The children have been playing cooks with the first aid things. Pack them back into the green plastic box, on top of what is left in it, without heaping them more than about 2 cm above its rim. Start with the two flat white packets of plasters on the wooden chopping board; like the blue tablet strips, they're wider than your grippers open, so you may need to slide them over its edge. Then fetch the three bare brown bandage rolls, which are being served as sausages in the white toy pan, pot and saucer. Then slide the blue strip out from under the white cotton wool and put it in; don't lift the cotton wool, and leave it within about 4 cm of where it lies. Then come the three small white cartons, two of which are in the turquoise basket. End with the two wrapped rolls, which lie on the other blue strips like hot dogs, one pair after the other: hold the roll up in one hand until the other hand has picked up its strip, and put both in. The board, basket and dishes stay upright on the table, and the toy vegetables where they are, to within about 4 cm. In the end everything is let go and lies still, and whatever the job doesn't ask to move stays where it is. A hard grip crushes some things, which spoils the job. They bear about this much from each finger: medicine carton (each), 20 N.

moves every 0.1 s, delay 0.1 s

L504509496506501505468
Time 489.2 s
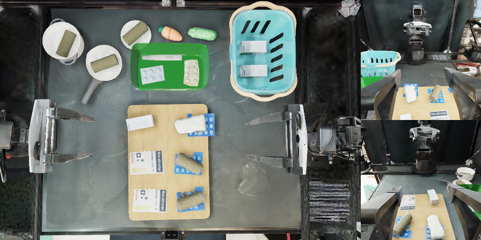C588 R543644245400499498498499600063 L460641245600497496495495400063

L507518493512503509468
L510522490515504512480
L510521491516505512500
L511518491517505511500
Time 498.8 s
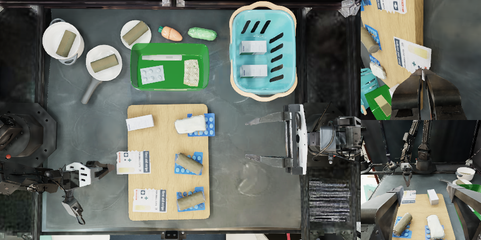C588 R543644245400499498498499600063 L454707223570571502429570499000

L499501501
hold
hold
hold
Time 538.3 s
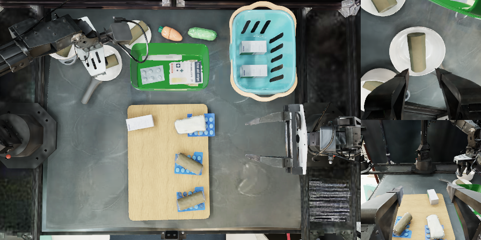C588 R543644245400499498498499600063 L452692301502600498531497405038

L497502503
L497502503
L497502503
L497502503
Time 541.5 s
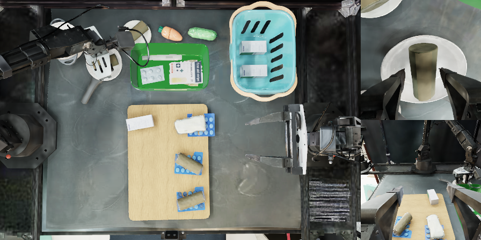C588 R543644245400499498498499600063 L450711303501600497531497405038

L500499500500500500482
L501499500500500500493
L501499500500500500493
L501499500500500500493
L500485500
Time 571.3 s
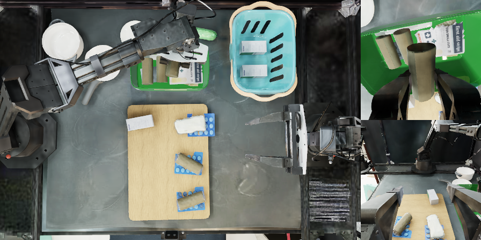C588 R543644245400499498498499600063 L508691298491600497598509484028

L506528500503490502490
L503526501503493501490
L500522503503495501490
L499520501502495502490
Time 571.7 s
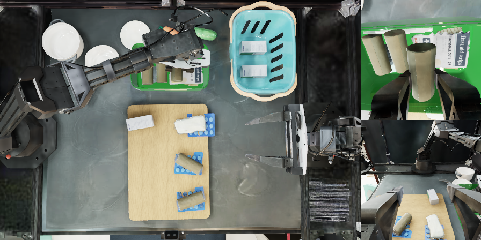C588 R543644245400499498498499600063 L509701297489599499599511494028

L498513501501497501490
L498510501
L498509501
L498508501
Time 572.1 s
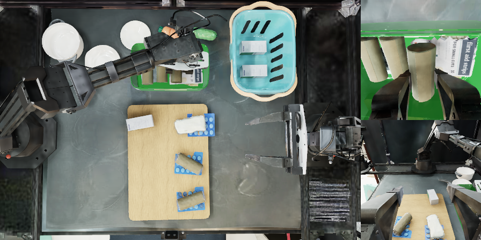C588 R543644245400499498498499600063 L509706297488599499599512496028

L498507501
L498507502
L498507502
L498507502
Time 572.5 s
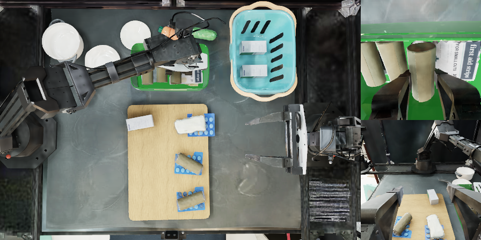C588 R543644245400499498498499600063 L509709297488599499599512495028

L498505502
L498502502
L499500502
L499500502
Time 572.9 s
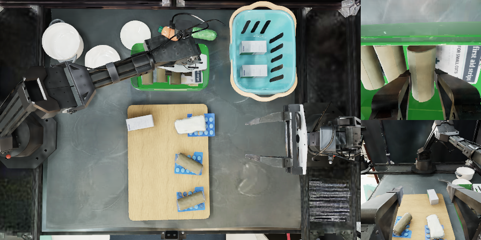C588 R543644245400499498498499600063 L508710297488599499599512495028

L499500502
L499499502
L499499502
L499498502
hold
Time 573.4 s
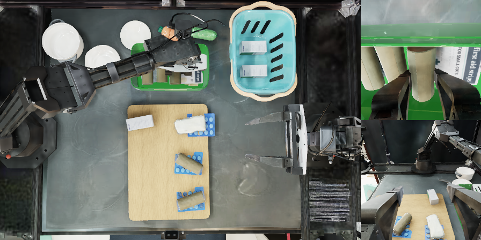C588 R543644245400499498498499600063 L508710297488599499599512496028

hold
R500509502508500498467 L500499501500499500514
R499519503516501496467 L500499500500499500514
R499527504521501494479 L500499500500500500510
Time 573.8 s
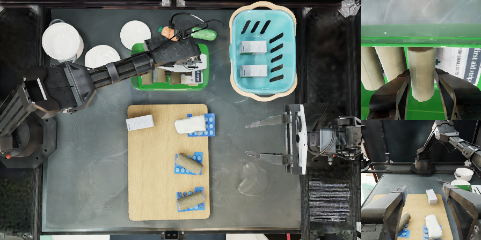C588 R543646246400500499499489599034 L508710297488599499599512497040

R499530504520500493500
R499531503519500493500 L502484500500501500500
R499531504520500493500 L504470500501502499500
R500522502512500494500 L505472502
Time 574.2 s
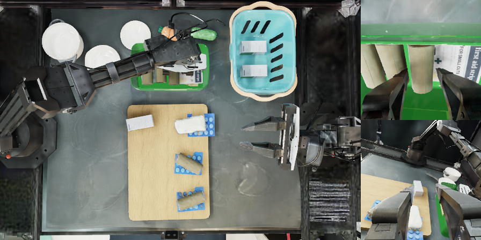C588 R542655247400507500498462593031 L508708297486599499599514497041

R500521502512499494500 L506465501503509495500
R500525502515498493500 L507456501504516492500
R500530504519498492500 L507450499505520489500
R500530505520498491500 L505453497506521489500
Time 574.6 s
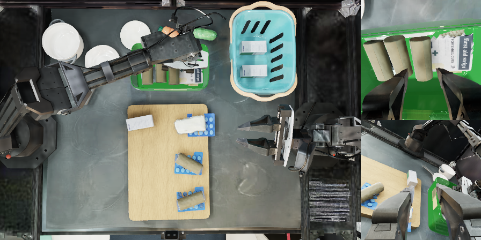C588 R542663248401514501493445583031 L509697298492600504598508482041

R500530504519497491500 L503460495506521490500
R500531504519497491500 L503464491506521490500
R500531505519496490500 L503470487506522490500
R501531504518496490500 L503475483506522490500
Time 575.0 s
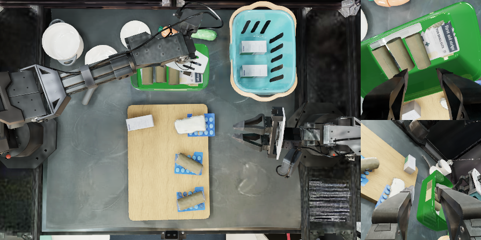C588 R541672249403524502483427566031 L509685295505599511591500458041

R501532505518495490500 L503482479505522490500
R501532504518494489500 L503488476505521491500
R501531506518494489500 L504493470505521490500
R502531505517493489500 L504498467506522490500
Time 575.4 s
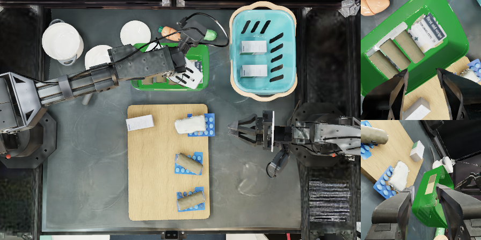C588 R541683251406535502470416544031 L509682287518597513577494437041

R502531505516492489500 L503503464506522490500
R502531504516491489500 L503505463506522490500
R501531504516490489500 L503507463505522491500
R499530504516490490500 L503507462505522491500
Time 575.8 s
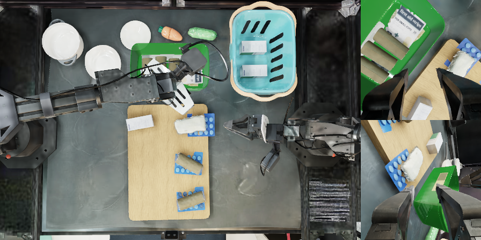C588 R541695253412548501454414521031 L509684274532594513557492419041

R498529505515489490500 L503507462505521491500
R498529505514488490500 L503508462505521490500
R498518504508493494500 L504508462505522490500
R498507501503497498500 L504508462505522491500
